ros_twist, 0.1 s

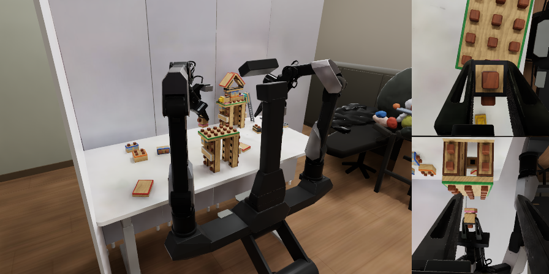R 188 -153 225, 3 70 -71, -100 4 0, 50. L 236 114 252, 7 -59 -81, -99 -13 1, 31. Camera -638 602 613, 79 -45 -41, -49 -87 0

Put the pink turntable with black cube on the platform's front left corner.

right_twist: {linear: {x: 0.000, y: 0.000, z: 0.000}, angular: {x: 0.00, y: 0.00, z: 0.00}}
right_gripper: {position: 0.052}
left_twist: {linear: {x: -0.052, y: -0.008, z: -0.007}, angular: {x: -0.02, y: -0.04, z: -0.31}}
left_gripper: {position: 0.000}
